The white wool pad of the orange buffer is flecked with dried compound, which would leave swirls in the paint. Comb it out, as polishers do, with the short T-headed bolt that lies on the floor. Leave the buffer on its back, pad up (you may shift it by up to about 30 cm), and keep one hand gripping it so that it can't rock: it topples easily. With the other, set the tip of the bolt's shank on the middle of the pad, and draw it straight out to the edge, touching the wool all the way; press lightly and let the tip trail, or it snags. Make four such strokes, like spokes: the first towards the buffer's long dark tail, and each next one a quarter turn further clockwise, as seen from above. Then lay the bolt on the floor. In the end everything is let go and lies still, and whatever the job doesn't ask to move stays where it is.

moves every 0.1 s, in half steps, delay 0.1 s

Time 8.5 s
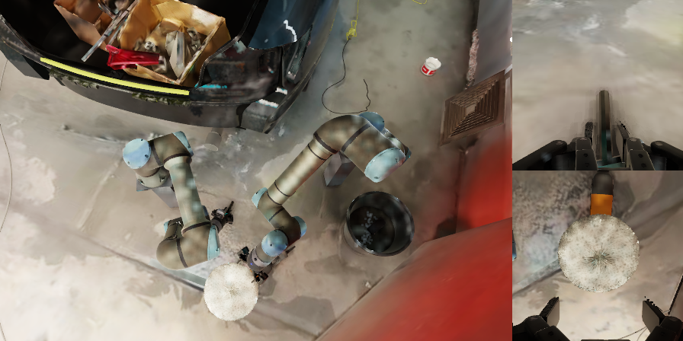C568 R490817267466591474560500420088 L459932362529571564591500458023

L502500498500500500481
L500500498500500500486
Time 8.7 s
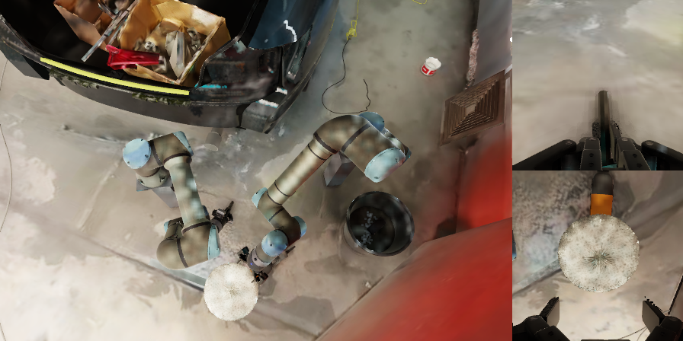C568 R490817267466591474560500420088 L459932362529571564591500458014

L500500498500500500486
L500500498500498500486
hold
R502508502 L500488498
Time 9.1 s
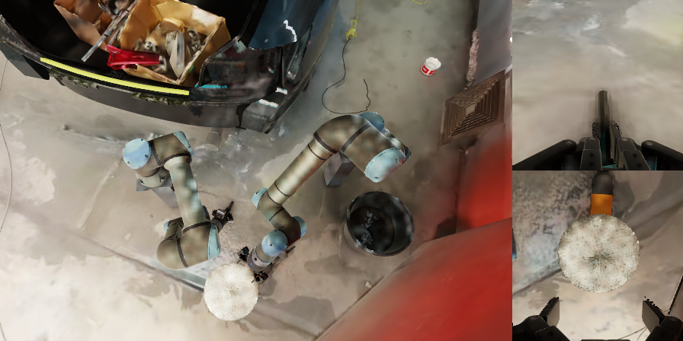C568 R490817267466591474560500420088 L459932362529570565591501459014

R506514502 L500474498
R510526507500500502500 L502438496496498498490
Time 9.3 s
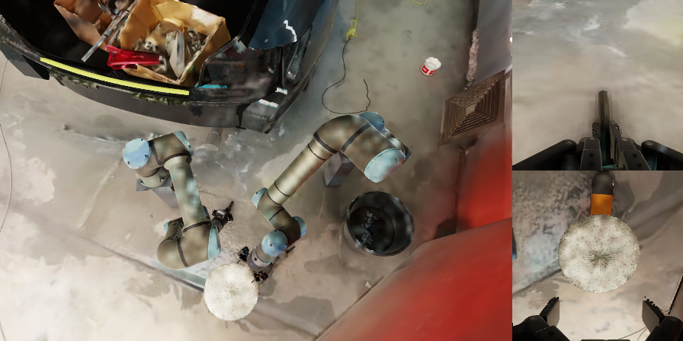C568 R490818268466591474560500420088 L459931362529570565591501459014

R513534509 L502412494494494496490
R521550513498502504500 L503380482487484489490
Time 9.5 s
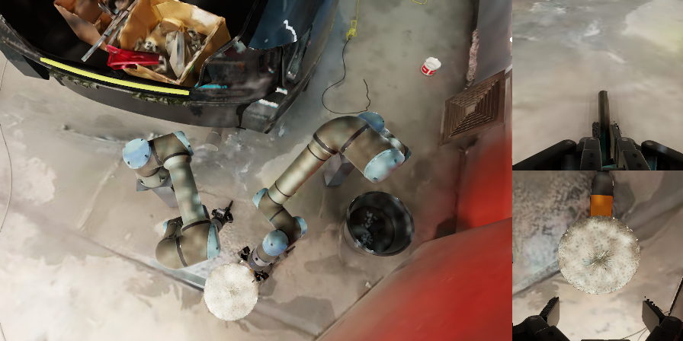C568 R491820268466590474560500420088 L459925362529571564591500459014

R527562514 L504366474481476485490
R533576518496502506500 L507358460472462476490
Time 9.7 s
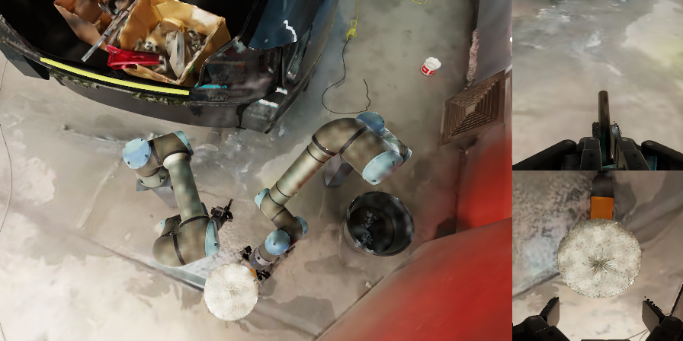C568 R492825269465590474560500420088 L459914360528573563593495464014

R533582518498500506500 L509362451468454474490
R537586521496502506500 L510368435462442469490
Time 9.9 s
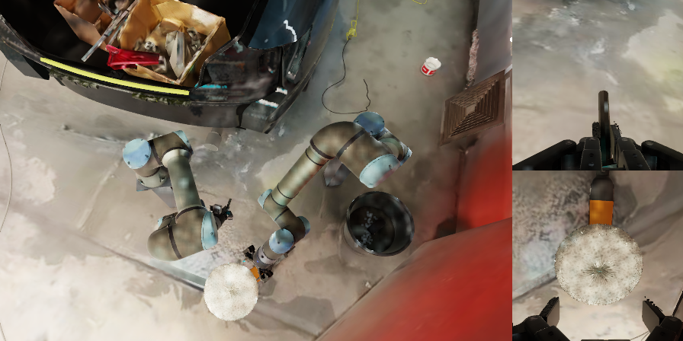C568 R495831271463589473559500420088 L460901356526576559596485477014

R537584521498502506500 L513374427458436469490
R537584521496502506500 L514388417456428469490
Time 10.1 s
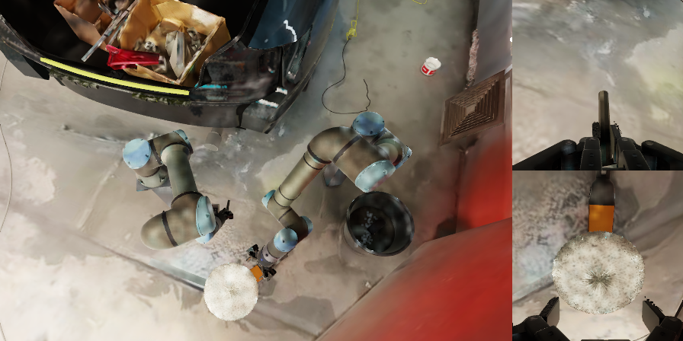C568 R498839272462588472559500419088 L461889350523581554597474497014

R535586520498500506500 L516398413458426473490
R535586520496500504500 L516414407460424475490
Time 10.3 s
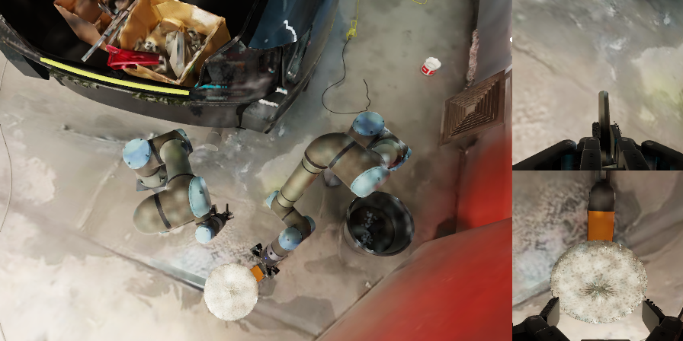C568 R502847274460587471559500419088 L462879343520586547591466523014

R537586521498502504500 L517422403459422477490
R537584523496502506500 L517434397463420481490
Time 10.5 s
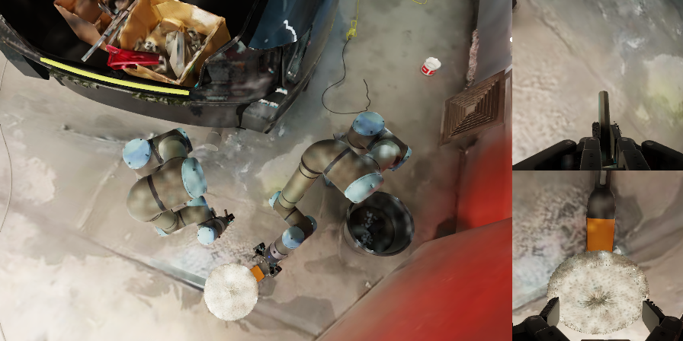C568 R505855276459586470559500419088 L463871334516590540580464548014

R537586521498502506500 L519438391463418485490
R537586523496500506500 L522448383467416488490
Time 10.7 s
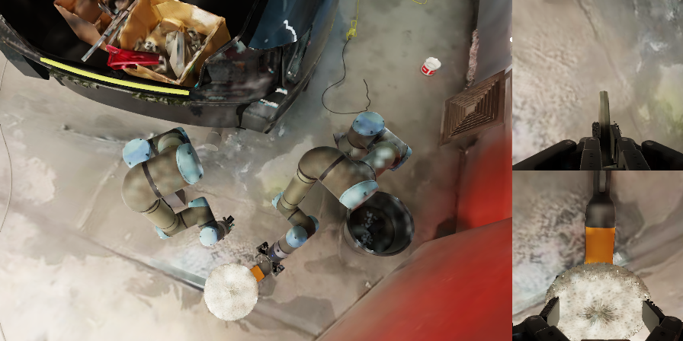C568 R508862278457585469558500418088 L465865324512594533563467571014

R537586521498502506500 L522452379467416490490
R537584523496502506500 L523462369470416494490
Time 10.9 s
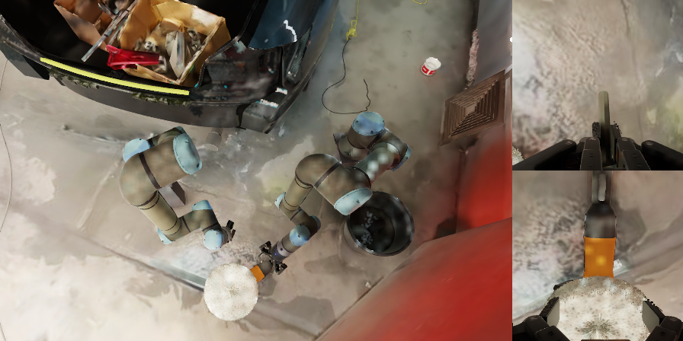C568 R511870280455584469558500418088 L467861314508597525540474588014

R535584520496502506500 L523468363470416498490
R535584520496500504500 L526480355474418502490
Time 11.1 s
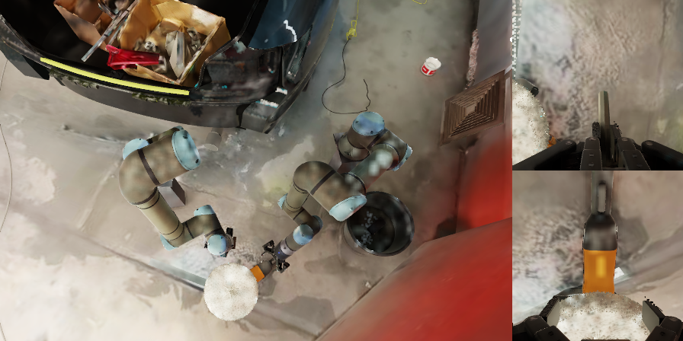C568 R514878282453582468557500418088 L469857301504598517515483597014

R535584518498500506500 L526488357478420505490
R533578518498502506500 L526498357482428507490
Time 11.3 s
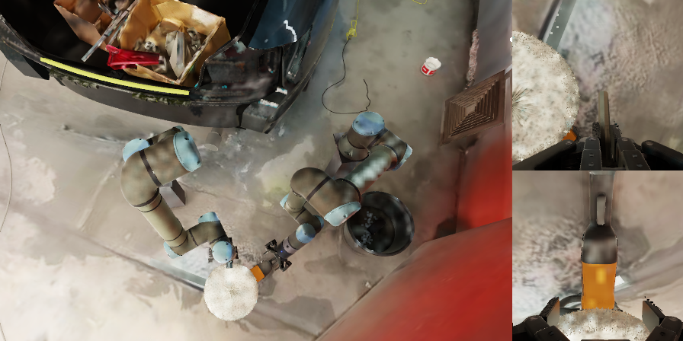C568 R517886284452581467557500418088 L471855288500600509490491599014

R529572516498502506500 L523504359483434509490
R523558514 L520512377487448509490
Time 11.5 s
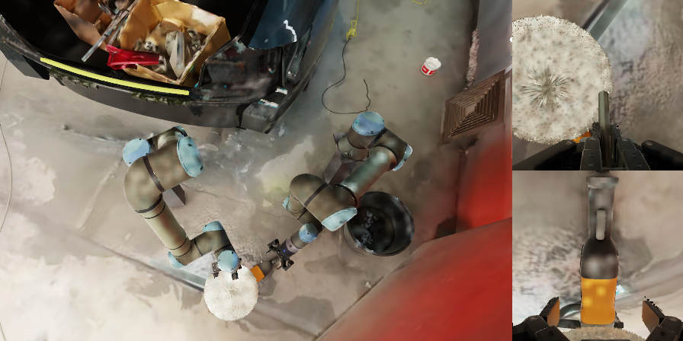C568 R520893285451580466557500418088 L474855275497600502468497595014

R519546511498500502500 L517514395491458507490
R513530509 L511512433496474504490
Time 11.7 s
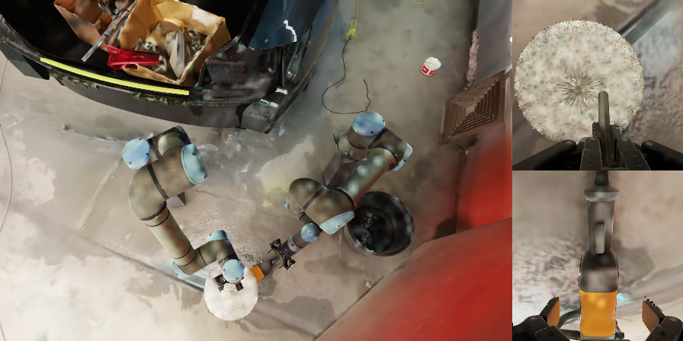C568 R522898286450580466556500417088 L476855263494600497453500588014

R510522507 L507510452498482504490
R506510502 L501506482500492502490
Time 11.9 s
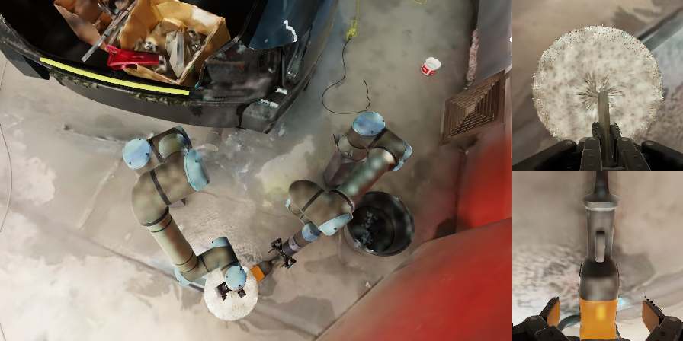C568 R524901287450579466556500417088 L477856257493600495446500584014

R502504500 L501504492
L498502502
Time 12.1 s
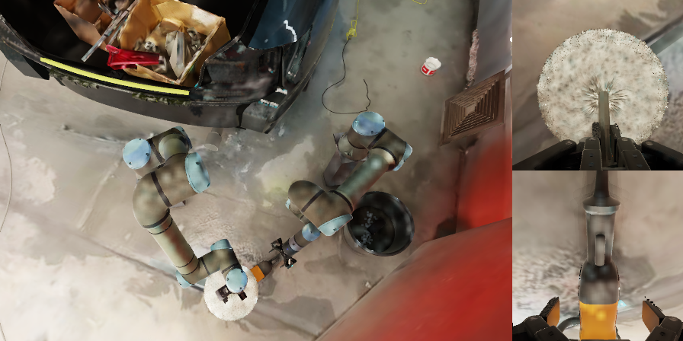C568 R524902287450579466556500417088 L477857255493600495444500583014

L500502500
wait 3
R492512495 L498508500
R485524489 L498514500
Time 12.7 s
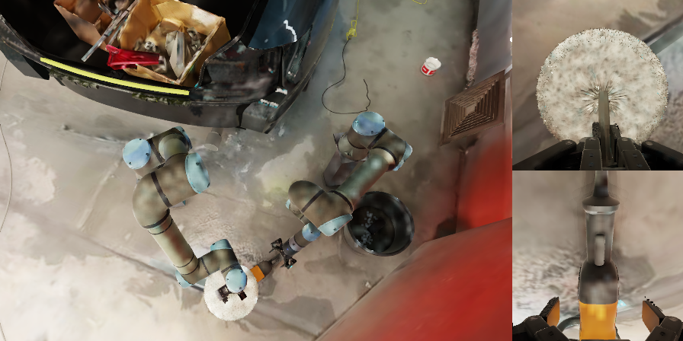C568 R524902287450579466556500417088 L477857255493600495444500583014

R465552478 L496518498
R452572469 L496518498
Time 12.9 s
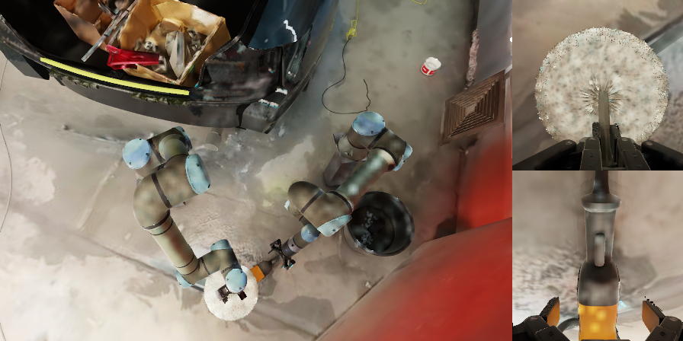C568 R523903286449579466556500417088 L477858255493600495443500582014

R442586464 L494518496
R444588464 L496518496
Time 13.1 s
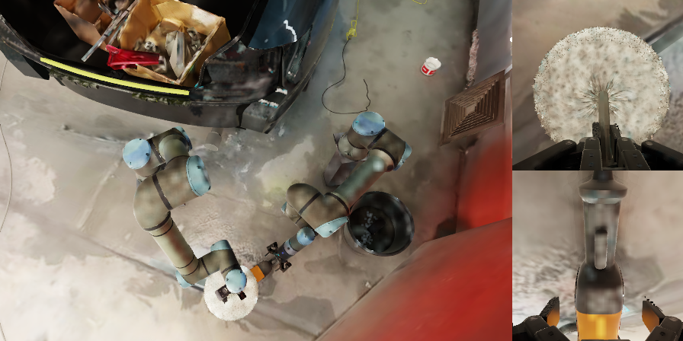C568 R519909284449579466556500417088 L476860255493600495443500582014

R458568471 L496518496
R469548480 L496518498
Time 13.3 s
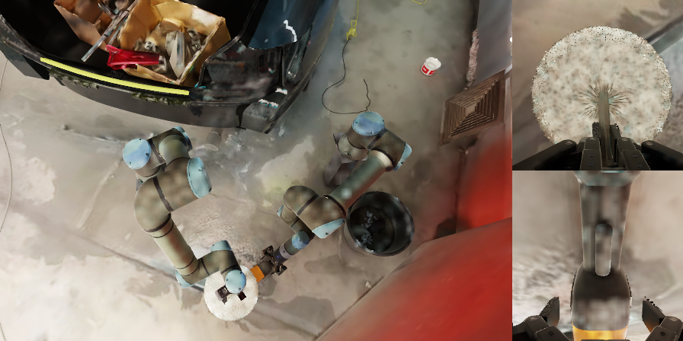C568 R512919280449579466556500417088 L476862255493600495443500582014

R485524491 L494518498
R490516495 L494518498
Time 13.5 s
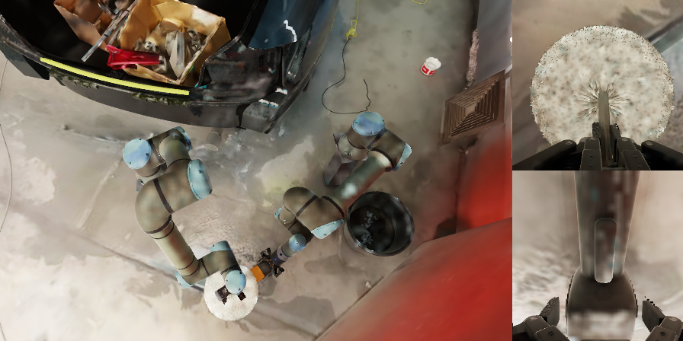C568 R510923278449579466556500417088 L476863255493600495443500582014

R498506498 L494518498
L496518496
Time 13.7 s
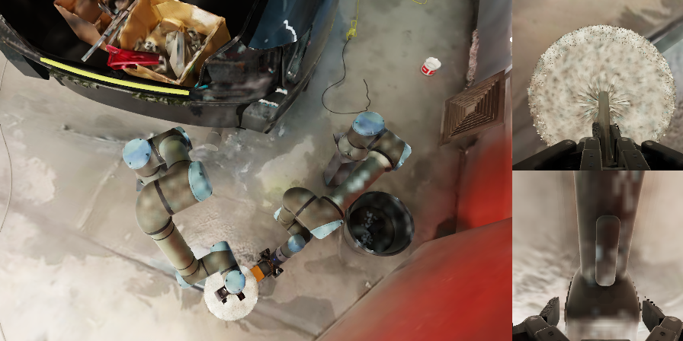C568 R509924278449579466556500417088 L475865255493600495443500582014

R500500500500500502460 L496518496
R500500500500500502460 L496518496
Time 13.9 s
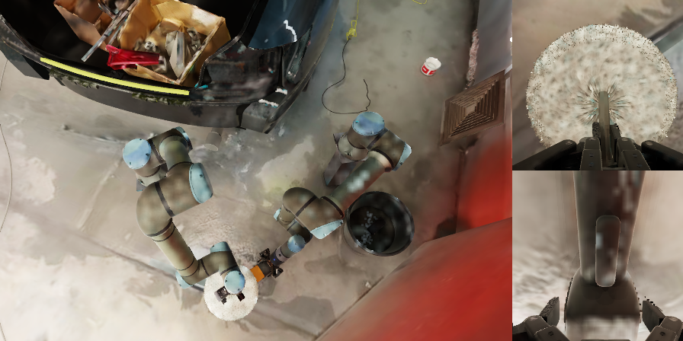C568 R509924278449579466556500417087 L475866254493600495443500582014

R500500500500500500460 L496512498
R500502502500500500460 L498504498
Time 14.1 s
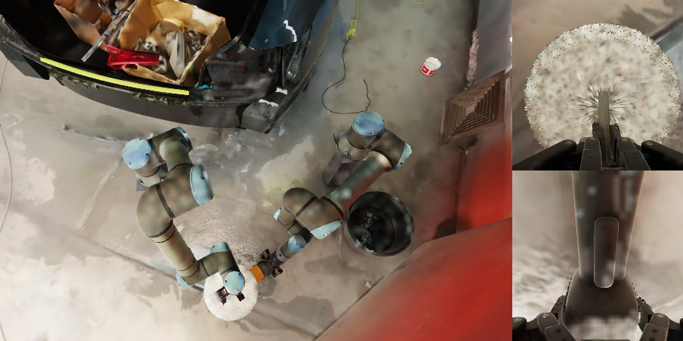C568 R509924277449579465556500417073 L474868254493600495443500582014

R500502502500500500460
R498500500500500500460
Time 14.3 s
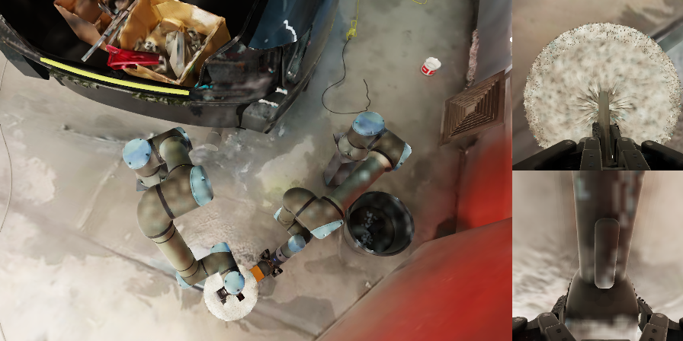C568 R509924277449579465556500417073 L474868254493600495443500582014

hold
hold
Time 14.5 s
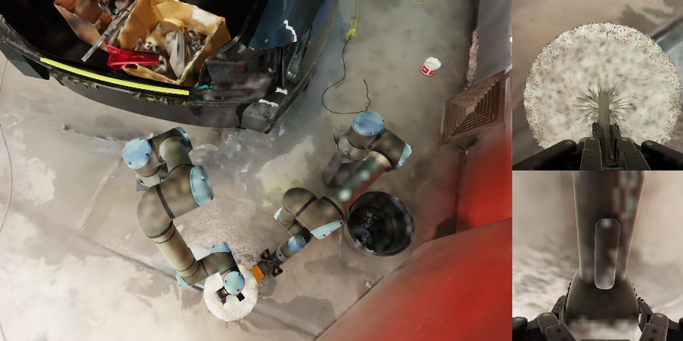C568 R509924277449579465556500417073 L474868254493600495443500582014

L502508502
R494500498 L502514504
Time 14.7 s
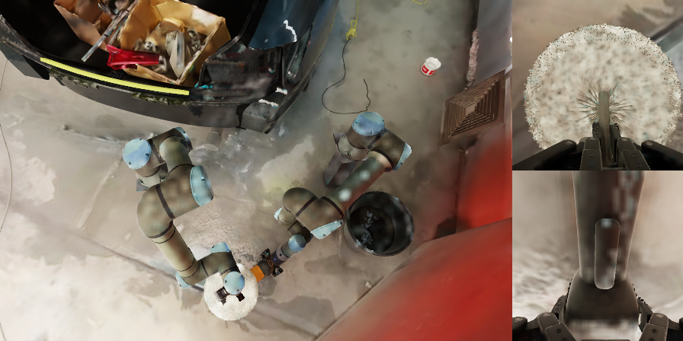C568 R510924278449579465556500417073 L474868254493600495443500582014

R494500498 L509522509
R496500498 L515524511
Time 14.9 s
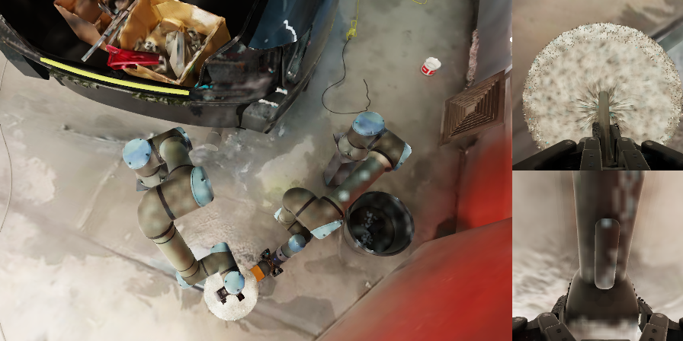C568 R510924278449579465556500417073 L474870254493600495443500583014

R496500498 L525526518
R492500493 L529526520
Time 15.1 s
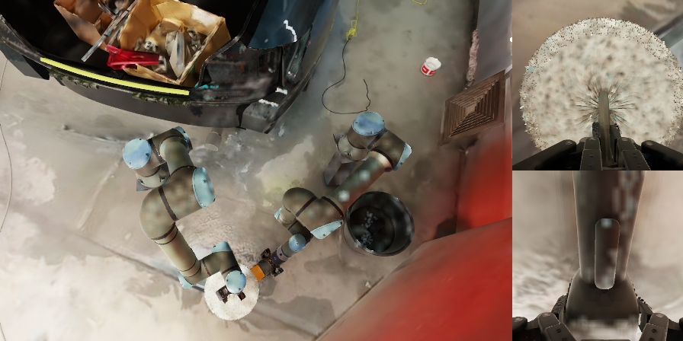C568 R510924278449579466556500417073 L476872255493600495443500582014

L533520522502500496490
L531516522507500492490
